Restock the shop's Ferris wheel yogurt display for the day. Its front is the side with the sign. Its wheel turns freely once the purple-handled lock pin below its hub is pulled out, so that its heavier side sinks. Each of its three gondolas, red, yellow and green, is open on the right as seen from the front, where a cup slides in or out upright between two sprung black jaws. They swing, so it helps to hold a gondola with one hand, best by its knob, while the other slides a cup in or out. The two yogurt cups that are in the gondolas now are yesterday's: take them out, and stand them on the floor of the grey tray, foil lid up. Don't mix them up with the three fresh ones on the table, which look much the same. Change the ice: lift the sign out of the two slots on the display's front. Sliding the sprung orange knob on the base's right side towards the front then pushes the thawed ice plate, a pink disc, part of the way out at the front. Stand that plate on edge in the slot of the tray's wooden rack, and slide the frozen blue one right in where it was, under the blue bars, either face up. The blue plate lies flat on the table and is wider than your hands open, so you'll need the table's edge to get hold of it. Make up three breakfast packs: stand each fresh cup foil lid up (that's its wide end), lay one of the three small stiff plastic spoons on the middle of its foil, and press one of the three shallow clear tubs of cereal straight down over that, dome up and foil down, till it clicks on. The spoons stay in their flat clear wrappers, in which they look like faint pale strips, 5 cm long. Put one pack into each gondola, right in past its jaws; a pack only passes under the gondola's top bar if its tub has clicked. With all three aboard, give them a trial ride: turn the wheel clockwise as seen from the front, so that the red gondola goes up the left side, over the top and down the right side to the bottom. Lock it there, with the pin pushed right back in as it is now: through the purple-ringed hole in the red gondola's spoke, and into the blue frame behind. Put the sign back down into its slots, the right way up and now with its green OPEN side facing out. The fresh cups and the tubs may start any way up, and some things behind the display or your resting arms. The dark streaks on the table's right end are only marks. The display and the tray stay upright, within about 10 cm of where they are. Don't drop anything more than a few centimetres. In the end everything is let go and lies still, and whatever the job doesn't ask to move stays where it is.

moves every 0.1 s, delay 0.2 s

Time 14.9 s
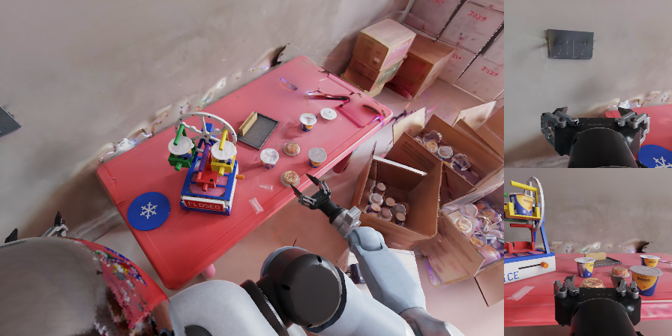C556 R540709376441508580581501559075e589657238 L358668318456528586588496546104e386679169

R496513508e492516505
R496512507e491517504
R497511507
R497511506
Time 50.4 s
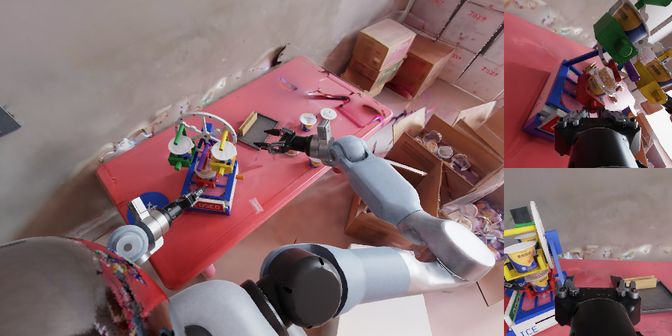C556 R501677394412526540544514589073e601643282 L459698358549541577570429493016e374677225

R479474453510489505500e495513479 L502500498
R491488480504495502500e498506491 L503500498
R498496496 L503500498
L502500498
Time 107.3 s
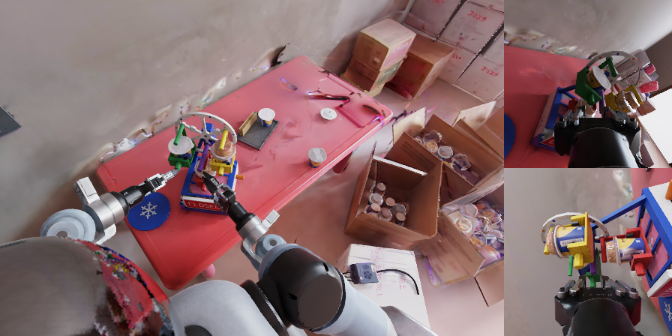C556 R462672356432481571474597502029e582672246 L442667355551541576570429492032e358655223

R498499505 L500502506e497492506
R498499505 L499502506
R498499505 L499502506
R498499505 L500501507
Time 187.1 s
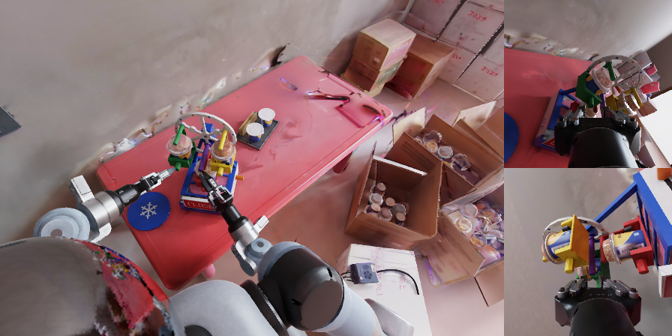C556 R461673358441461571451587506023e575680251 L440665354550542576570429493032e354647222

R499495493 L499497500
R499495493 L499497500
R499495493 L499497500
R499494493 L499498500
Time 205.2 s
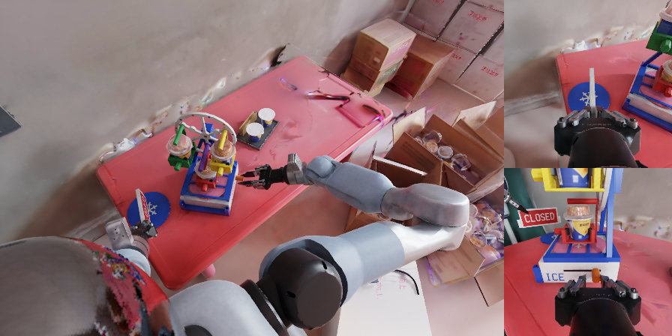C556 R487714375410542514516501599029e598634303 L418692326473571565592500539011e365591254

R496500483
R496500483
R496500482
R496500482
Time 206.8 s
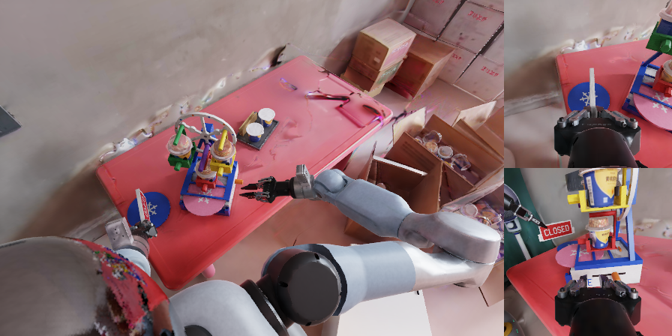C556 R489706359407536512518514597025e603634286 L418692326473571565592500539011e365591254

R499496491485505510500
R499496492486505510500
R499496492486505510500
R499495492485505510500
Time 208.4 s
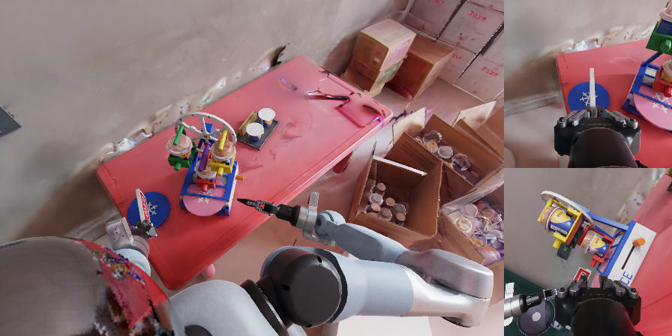C556 R488698348404495528508590543024e601645270 L418692326473571565592500539011e365591254

R497495490485504510500
R497497494491502506500
R498499496497500502500
hold
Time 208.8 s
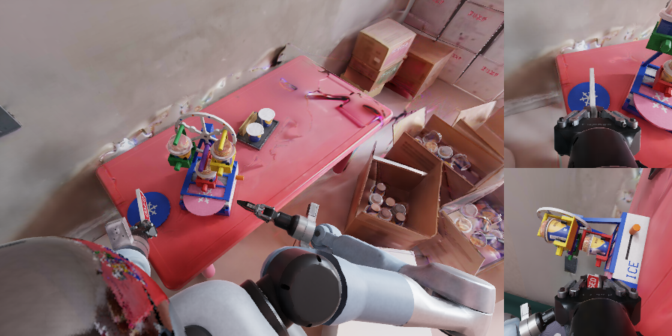C556 R487696345408488536497597524024e600646264 L418692326473571565592500539011e365591254

hold
hold
R494500499499500500500e501498507
R480504498494500501500e503495526
R467513493488499501500e503491547
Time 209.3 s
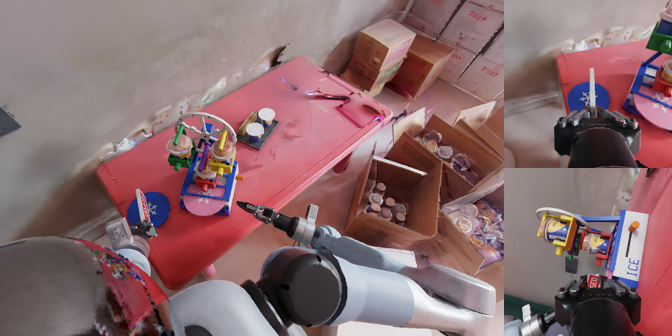C556 R487696344408488537496597522024e600646266 L418692326473571565592500539011e365591254

R465523487485499499500e501487558
R474529485485500495500e499485553
R486524486489499495500e498488535
R494510492495499498500e499495515
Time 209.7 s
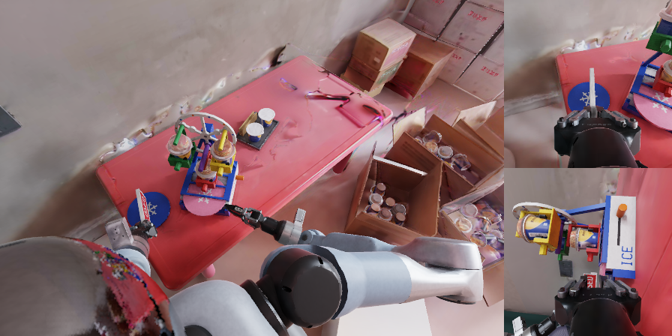C556 R477702343408495540497600506024e601642281 L418692326473571565592500539011e365591254

R498503498
hold
hold
hold
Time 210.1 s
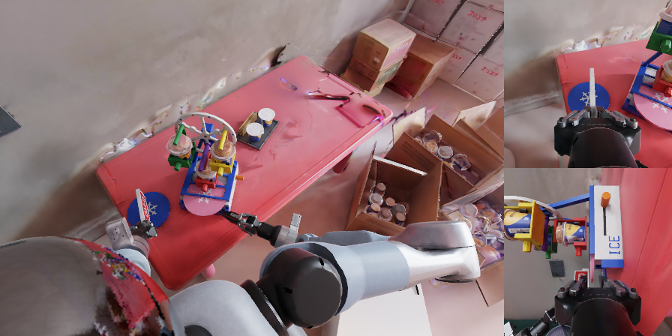C556 R474707340408501539500600499024e600640289 L418692326473571565592500539011e365591254

R494500502
R489500505
R486498506
R486498506
R486498505
R486499506
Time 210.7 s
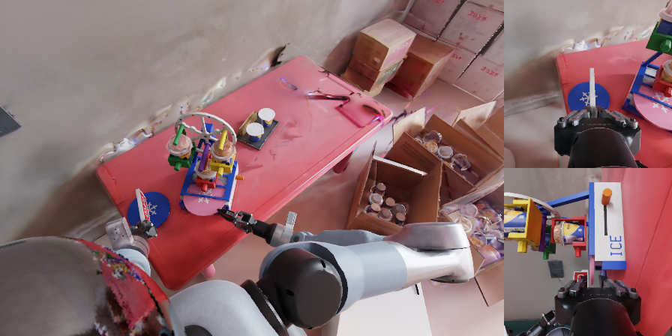C556 R470707342408501539501600499024e600643289 L418692326473571565592500539011e365591254

R488499504
R493499502501500500476
R498500500500500500476
R500500500500500500485
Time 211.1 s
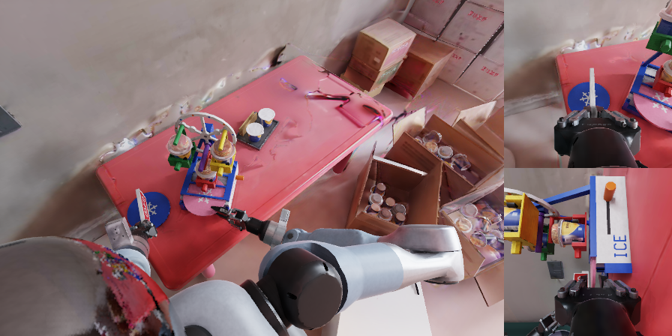C556 R465706344408501539500600499020e598647289 L418692326473571565592500539011e365591254

R500500500500500500494
R500500500500500500494
R500500500500500500494
R499500494
R498500488
R497500483
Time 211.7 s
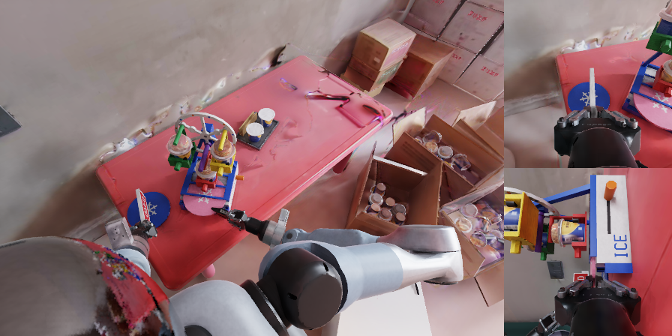C556 R465706344408501539501600499006e598647289 L418692326473571565592500539011e365591254

R497500483
R498499484
R498499484
R497499484
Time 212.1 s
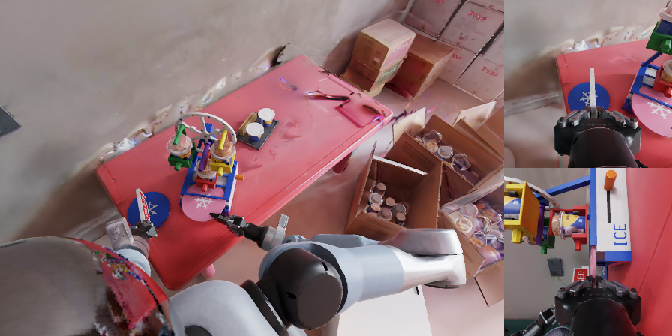C556 R464706338408501539501600499006e598647287 L418692326473571565592500539011e365591254

R498499488
R498499488
R498499486
R497499484
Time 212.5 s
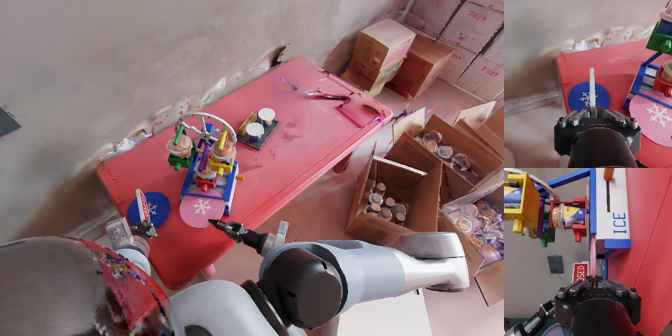C556 R464706333408501539501600499006e599647285 L418692326473571565592500539011e365591254

R497499484
R497499484
R498499484
R498499485
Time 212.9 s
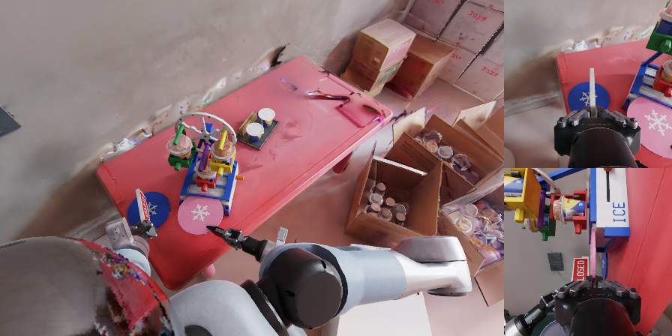C556 R463706327408501539501600499006e599647283 L418692326473571565592500539011e365591254

R498499489
R497491482
R496483474
R501483481504494500494
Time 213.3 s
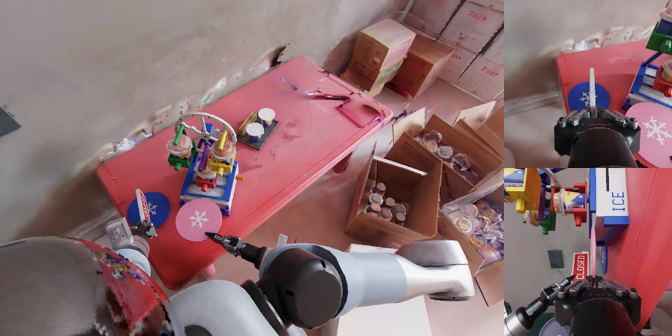C556 R462706322408501540501600499006e600647281 L418692326473571565592500539011e365591254

R507487495508488500494
R511491505511486498494
R512494504511487498494
R511493503511487498494
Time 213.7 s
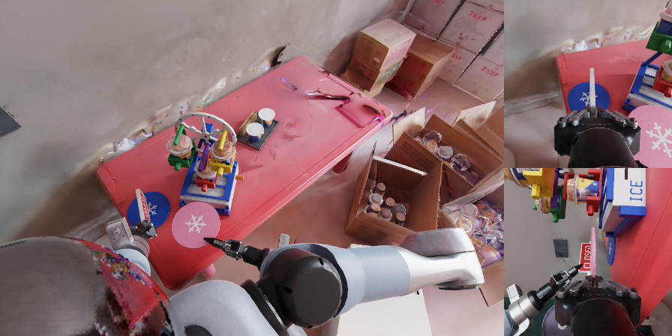C556 R463700316404499529501600506006e601640287 L418692326473571565592500539011e365591254

R512494503510486498494
R512493504510486498494
R512495504511487498494
R512494503511486498494
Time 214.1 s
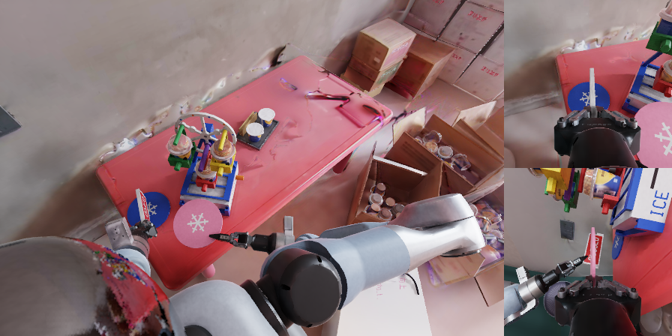C556 R468697317401498510500598521006e599629300 L418692326473571565592500539011e365591254

R512494503511486498494
R507497503507492498494
R503501501
hold
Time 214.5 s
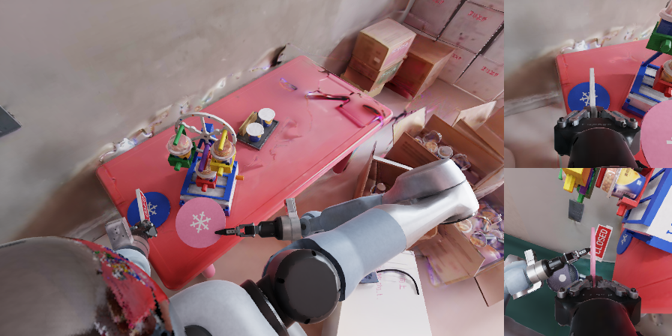C556 R472694319400500492497594535006e595620312 L418692326473571565592500539011e365591254

hold
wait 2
R500500500502498500494e497499505
R499501499509492500494e492497514
R500505501520483499494e485494525
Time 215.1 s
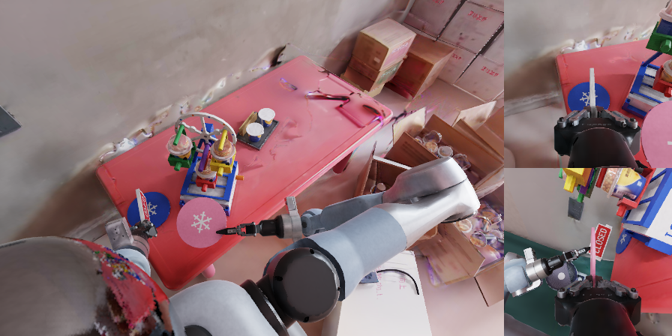C556 R472695319400501491498593536006e594618313 L418692326473571565592500539011e365591254

R504509508529476498494e478488533
R511513518535471497494e472479539
R521516527539467494494e466470540
R534516546543464491494e464459535
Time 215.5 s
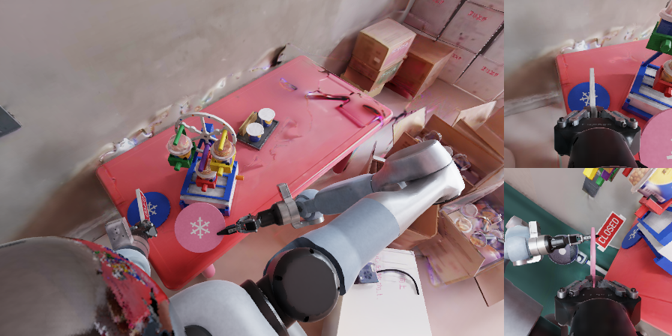C556 R473697318407509466486579560006e588614323 L418692326473571565592500539011e365591254

R540509567543465489494e463454527
R546501577540468487494e465452519
R548489584536472485494e469451510
R546480580531478485494e475457503
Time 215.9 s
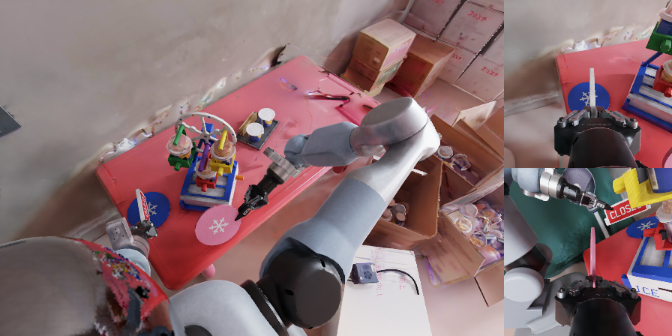C556 R488703336437548440455540580006e574599335 L418692326473571565592500539011e365591254

R536476567524484488494e481465499
R523481542514492492494e489479498
R509491518505498497494e496492499
R503499504
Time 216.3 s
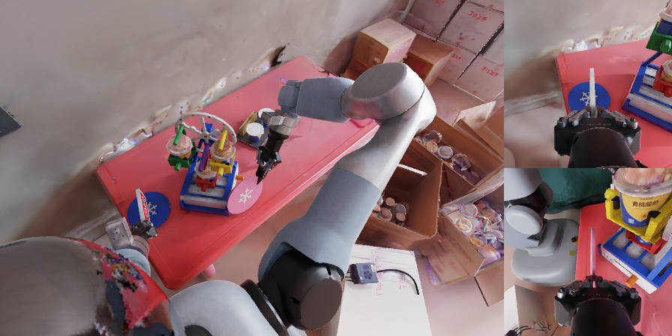C556 R504696364466580450437519575006e564584337 L418692326473571565592500539011e365591254

hold
hold
hold
hold
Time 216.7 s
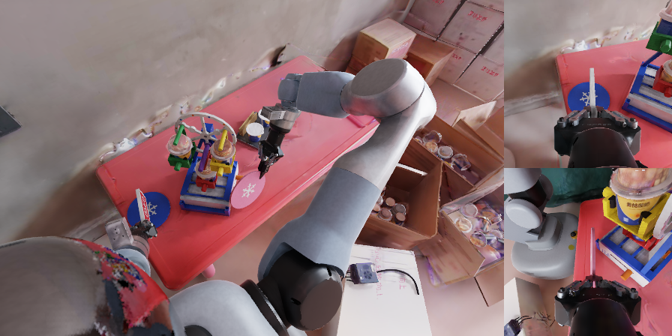C556 R505695366467581452436518575006e562581337 L418692326473571565592500539011e365591254

R505499515504499497494e495496501
R517496552515496488494e481486505
R527483599529493479494e464475508
R524460631538492475494e452470508
R514439636540491476494e448473507
R500432616534491481494e452479505
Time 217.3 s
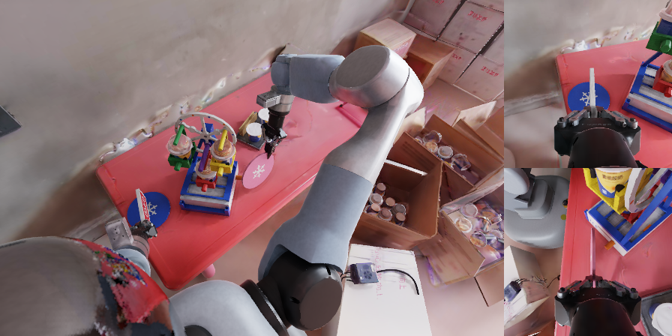C556 R514691393490596475434512574006e553576339 L418692326473571565592500539011e365591254

R494448574522494488494e467488503
R496477531509498495494e486496501
R500496507
hold
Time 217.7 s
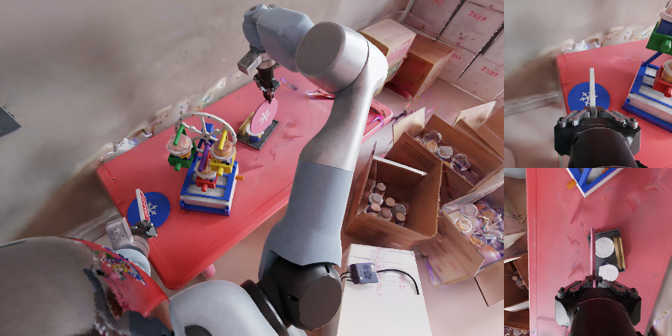C556 R514669431513598515427499569006e537568341 L418692326473571565592500539011e365591254

hold
hold
R497501508503499498494e495501502
R487506525508495493494e482506508
R470512541513489489494e466513515
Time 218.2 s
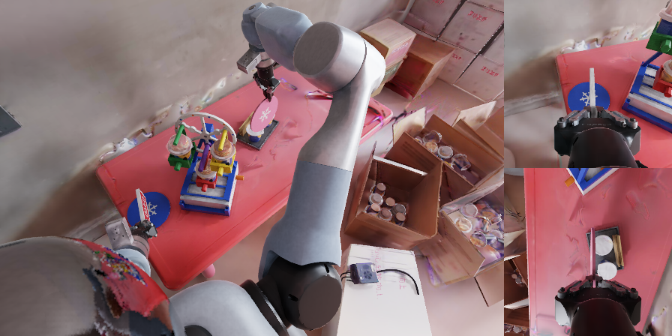C556 R515669433514598517427499569006e535569342 L418692326473571565592500539011e365591254

R455518547515485487494e457518517
R452520541514485489494e460521516
R463516525509489494494e473516510
R484508509503496498494e489507504
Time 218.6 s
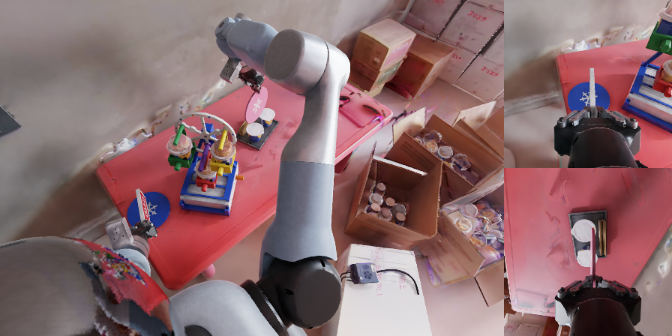C556 R502674449524590537417499556006e524573346 L418692326473571565592500539011e365591254

R497501503
R500499502
hold
hold
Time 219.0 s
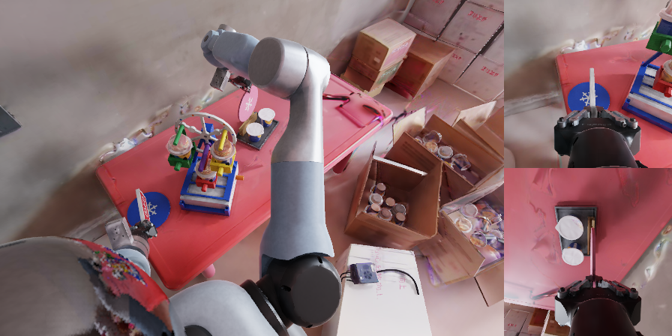C556 R496677453525587543414499550006e518577348 L418692326473571565592500539011e365591254

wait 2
R499501499
R500503498
R500505497
R501505497
R502505497
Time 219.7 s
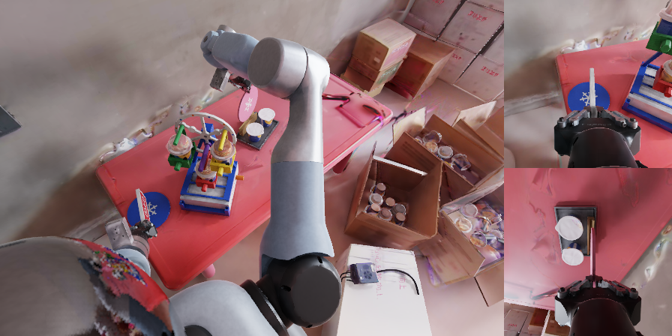C556 R496677453525587543414499551006e518577348 L418692326473571565592500539011e365591254

R503503498
R502503499
R501504500
R501506500
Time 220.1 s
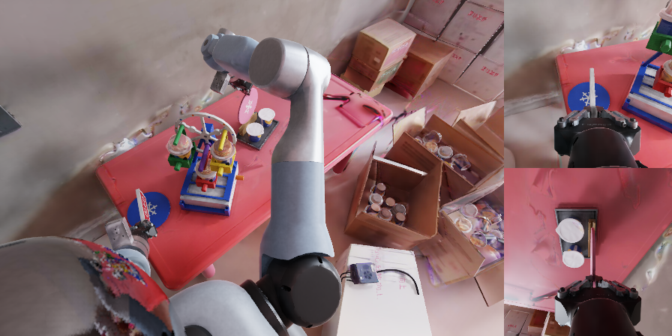C556 R496679452525587543414499550006e519577349 L418692326473571565592500539011e365591254

R501507500
R501506500
R501505500
R501505500
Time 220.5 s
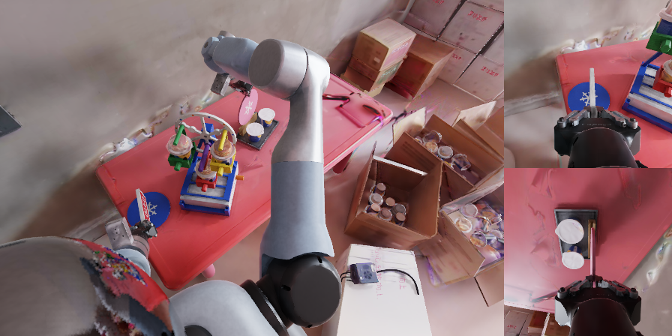C556 R496681452525587543414499550006e519577349 L418692326473571565592500539011e365591254

R501506500
R501507500
R501506500
R501505500
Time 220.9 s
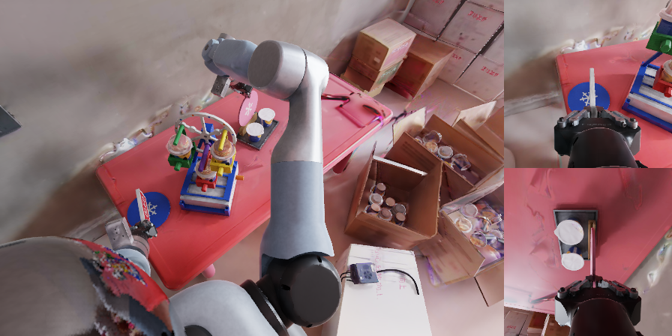C556 R496683452525587543414499550006e518578349 L418692326473571565592500539011e365591254

R501505501
R501506500
R501506500
R501505500
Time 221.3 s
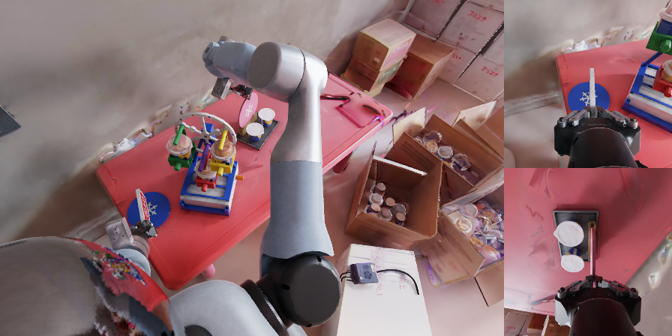C556 R496685452525587543414499550006e518579350 L418692326473571565592500539011e365591254

R501506500
R500506500
R500506500
R500505501
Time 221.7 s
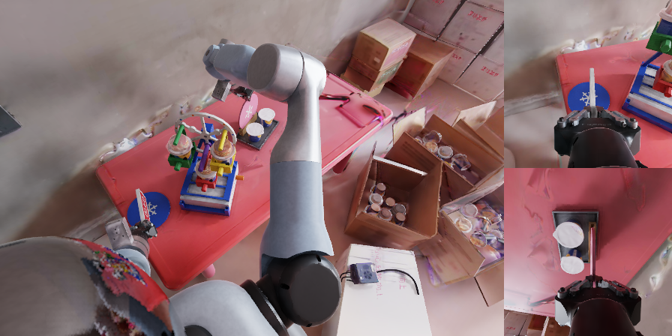C556 R496687452525587543414499550006e518580350 L418692326473571565592500539011e365591254

R500505501
R500505501
R500505501
R500505501
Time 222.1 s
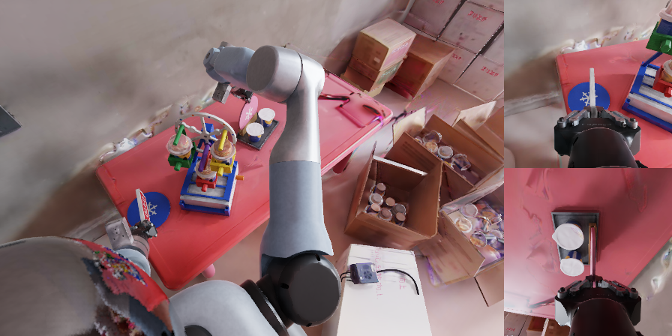C556 R496689452525587543414499551006e517581351 L418692326473571565592500539011e365591254

R500506500
R500500500
R500500500
hold
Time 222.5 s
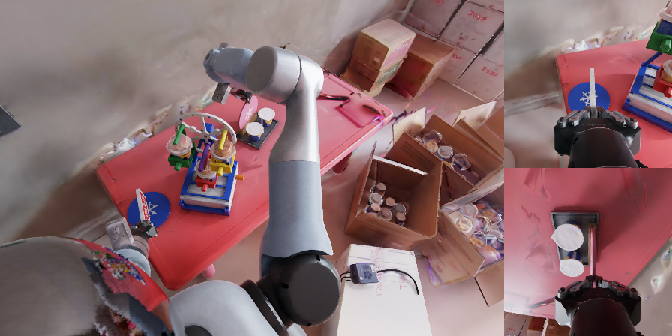C556 R496689452525586544414499551006e517582351 L418692326473571565592500539011e365591254

hold
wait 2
R500500500500500500518
R500500500500500500518
R500500500500500500516
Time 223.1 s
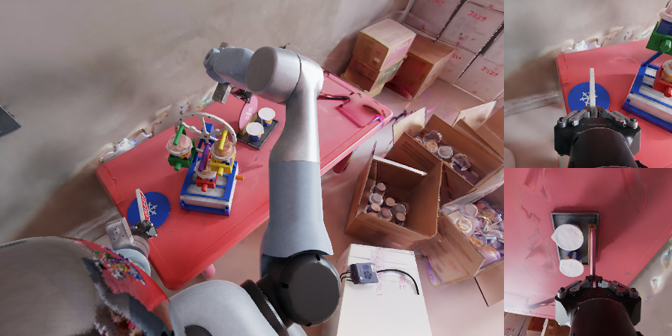C556 R496689452525587544414499550007e517582351 L418692326473571565592500539011e365591254

R500500500500500500505
R501481501
R502463502
R500467503501500501505
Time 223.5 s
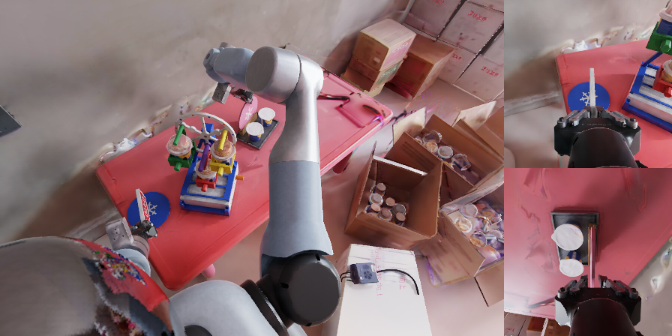C556 R496688452525587543414500550023e517581351 L418692326473571565592500539011e365591254

R500484502501501500505
R502498499
hold
hold
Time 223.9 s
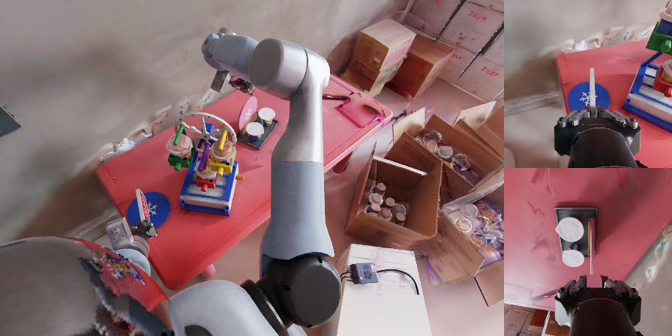C556 R496678453525586544414499551027e518577349 L418692326473571565592500539011e365591254

hold
L501498505501499499490e500502501
L501491520504496497490e500506503
L502480540507492494490e500511505
L501469557510488490490e500516507
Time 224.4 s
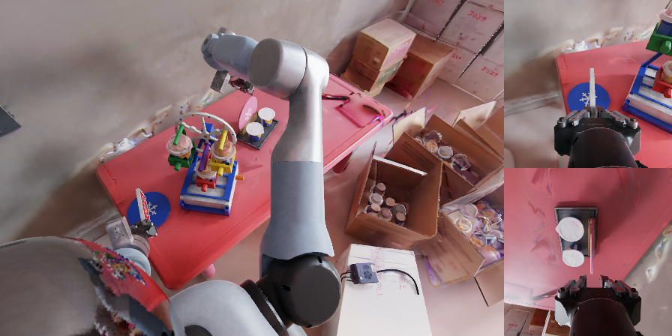C556 R496678453525586544414499551027e518577349 L418691328473571565592499540011e365592254

L498459568512484486490e500521508
L492452572513480482490e500524509
L487448572513477478490e501527510
L479447568511476475490e501529509
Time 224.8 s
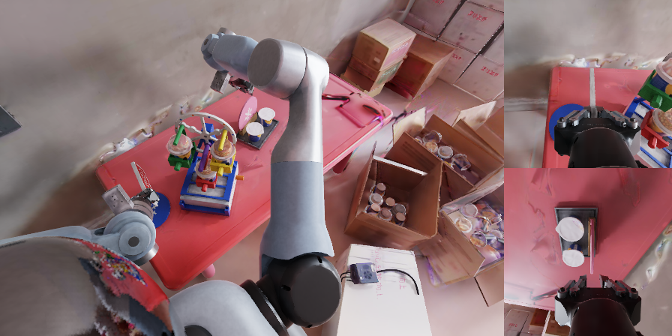C556 R496678453525586544414499551027e518577349 L418678350471566569581479554011e365598257

L471450560510476473490e502530508
L463457551508475472490e502529507
L461468540505477473490e504527507
L462476530503480474490e504525506
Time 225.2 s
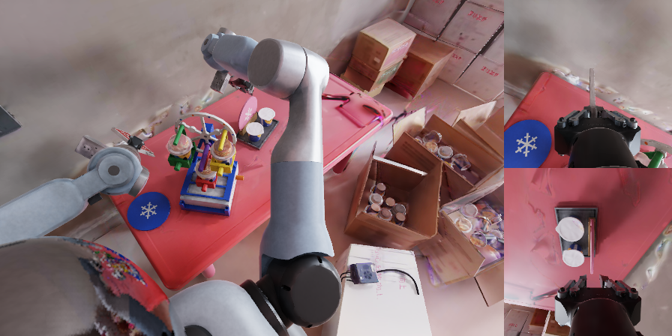C556 R496678453525586544414499551027e518577349 L409658375471566570547446570011e365609260

L466485521502483477490e503521504
L473492514501487482490e503516503
L484498508500492489490e502510502
L494500503500497495490e501504501
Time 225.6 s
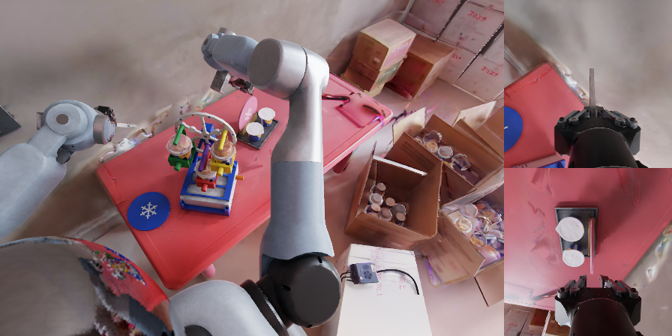C556 R496678453525586544414499551027e518577349 L395649386476572566507434575011e366618262

hold
hold
hold
hold
